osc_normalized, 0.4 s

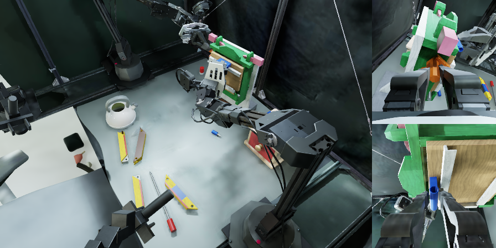R 183 -10 276, 79 62 -6, -5 -2 -100, 12. L 224 122 266, 7 -97 -23, -92 -15 36, 11. Camera -311 -529 794, 35 55 -76, 84 -55 -1

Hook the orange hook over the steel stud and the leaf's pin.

[0.002, -0.001, -0.005, 0.000, 0.000, 0.000, 1.00, -0.047, -0.011, -0.023, 0.085, -0.433, 0.005, 1.00]
